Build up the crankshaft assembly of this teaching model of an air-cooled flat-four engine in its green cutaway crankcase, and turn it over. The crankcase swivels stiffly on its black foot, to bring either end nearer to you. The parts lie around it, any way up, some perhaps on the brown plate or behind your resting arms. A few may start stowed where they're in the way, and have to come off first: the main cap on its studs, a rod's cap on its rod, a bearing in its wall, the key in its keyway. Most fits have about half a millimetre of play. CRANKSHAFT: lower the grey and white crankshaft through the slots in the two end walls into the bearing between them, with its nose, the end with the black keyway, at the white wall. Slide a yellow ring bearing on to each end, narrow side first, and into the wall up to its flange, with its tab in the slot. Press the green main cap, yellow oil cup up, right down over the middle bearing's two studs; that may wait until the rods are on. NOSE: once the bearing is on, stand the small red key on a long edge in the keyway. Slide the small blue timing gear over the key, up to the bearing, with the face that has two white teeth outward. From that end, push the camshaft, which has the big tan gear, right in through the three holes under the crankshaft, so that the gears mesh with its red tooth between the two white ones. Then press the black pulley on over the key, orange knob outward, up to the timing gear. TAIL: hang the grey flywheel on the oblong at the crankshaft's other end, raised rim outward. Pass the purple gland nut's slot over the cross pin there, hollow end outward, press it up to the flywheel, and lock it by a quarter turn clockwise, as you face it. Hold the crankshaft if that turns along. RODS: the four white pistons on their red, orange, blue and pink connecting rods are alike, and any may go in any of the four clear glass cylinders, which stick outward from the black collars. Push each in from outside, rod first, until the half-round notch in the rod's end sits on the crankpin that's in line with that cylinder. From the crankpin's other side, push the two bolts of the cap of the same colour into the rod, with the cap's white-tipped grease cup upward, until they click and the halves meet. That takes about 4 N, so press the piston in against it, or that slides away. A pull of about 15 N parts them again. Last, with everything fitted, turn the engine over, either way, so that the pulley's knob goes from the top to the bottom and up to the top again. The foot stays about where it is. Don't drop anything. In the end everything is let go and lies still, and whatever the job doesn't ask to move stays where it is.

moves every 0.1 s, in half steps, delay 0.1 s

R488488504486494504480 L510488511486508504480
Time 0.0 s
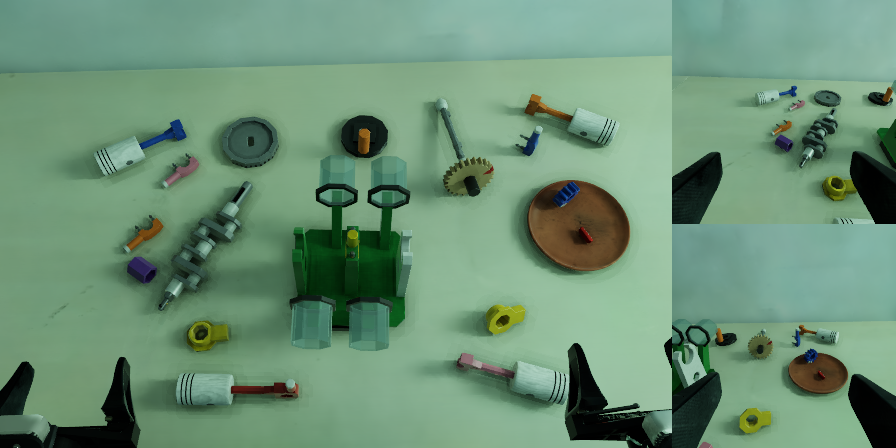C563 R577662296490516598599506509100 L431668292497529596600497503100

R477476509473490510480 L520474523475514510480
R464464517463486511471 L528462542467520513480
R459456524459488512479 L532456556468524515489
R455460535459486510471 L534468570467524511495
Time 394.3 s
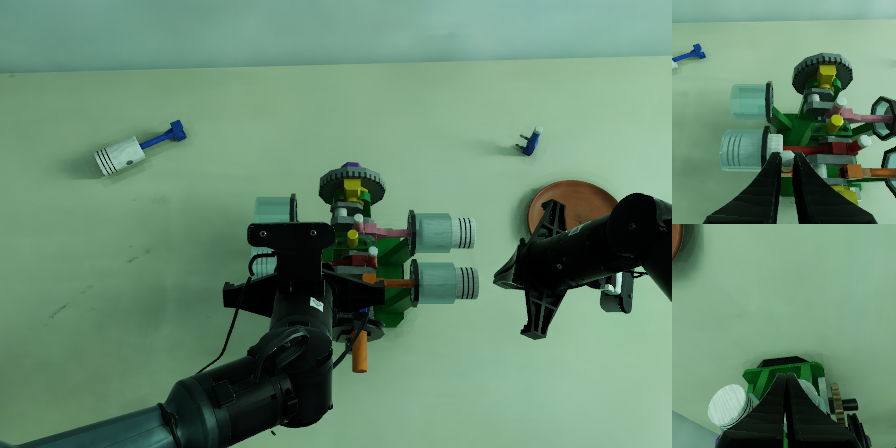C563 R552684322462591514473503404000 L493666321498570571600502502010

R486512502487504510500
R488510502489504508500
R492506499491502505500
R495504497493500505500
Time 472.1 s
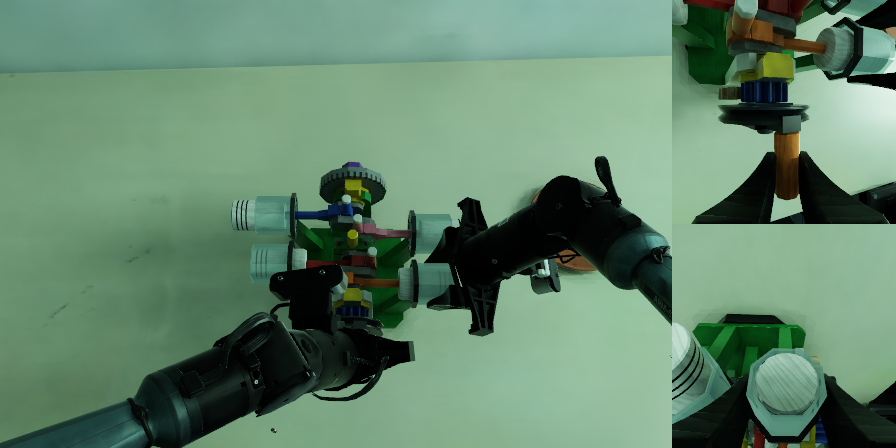C563 R532686321451587500499500400048 L508678297535590526593464499018

L516500498
L516498500
L518502499
L518508497
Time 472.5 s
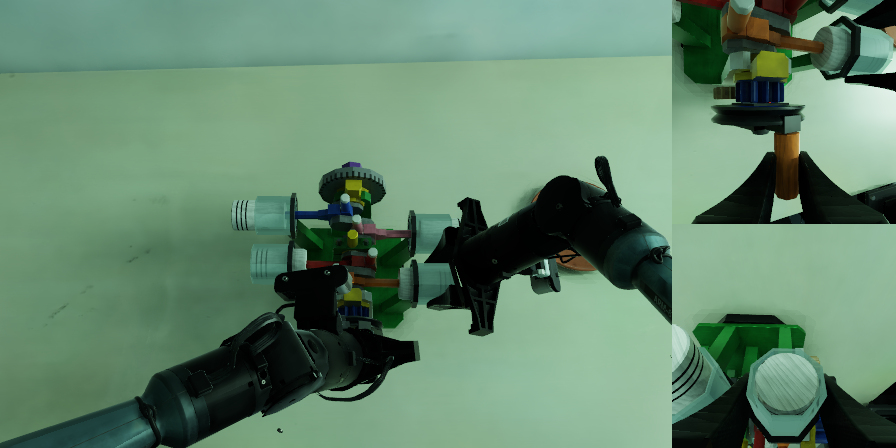C563 R532686321451587500499500400048 L510679297535590526593464499018

L518510497498502500490
L516510498
L512512496
L510516497498500502490
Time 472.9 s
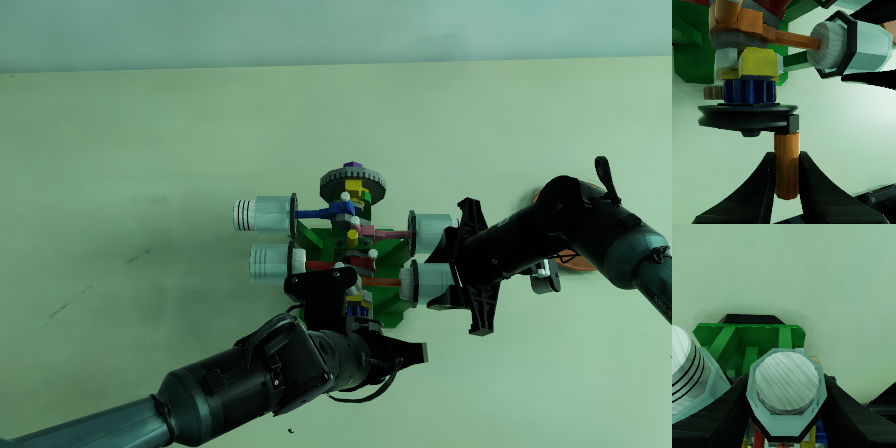C563 R532686321451587500499500400048 L512680297535590526594465499018

L510518497
L507518495496498503490
L503518495
L501520496
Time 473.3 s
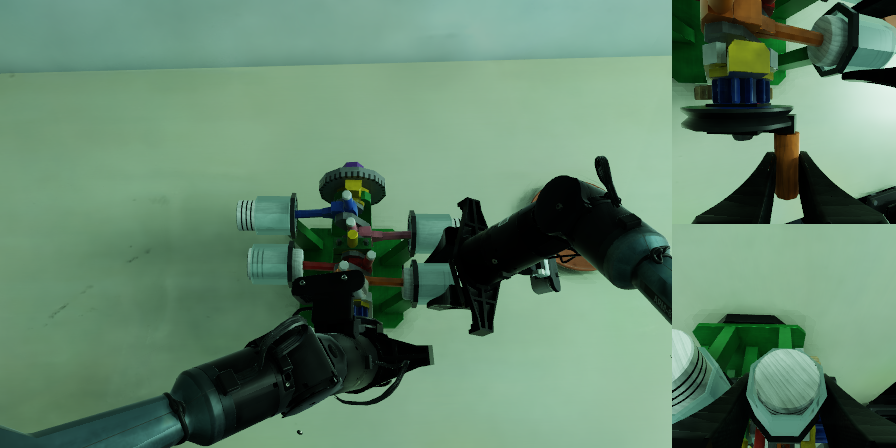C563 R532686321451587500499500400048 L514682297534590525594465498018

L499522496497498505490
L499522496497498505490
L497522494497498505490
L495522495497498505490
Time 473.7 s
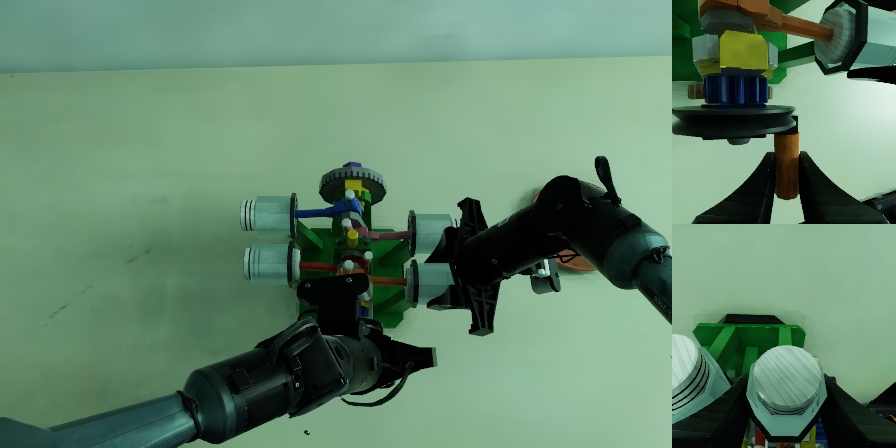C563 R532686321451587500499500400048 L514685297533591525594466499018

L493522495
L493522495
L491522495497498505490
L491520495
